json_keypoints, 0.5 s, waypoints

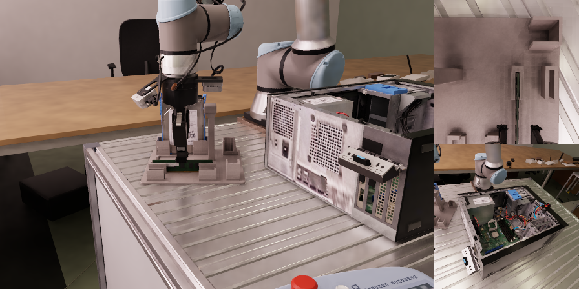R 237 -419 52, 0 0 -100, 89 -46 0, 23. Camera 1002 -742 357, -83 45 -33, 47 88 0
{"arm": {"points": [236.9, -419.3, 171.8, 217.4, -409.3, 51.9, 255.9, -429.5, 51.8]}}

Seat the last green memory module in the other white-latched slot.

{"arm": {"points": [236.5, -418.9, 156.5, 227.3, -414.3, 36.5, 245.0, -423.6, 36.4]}}
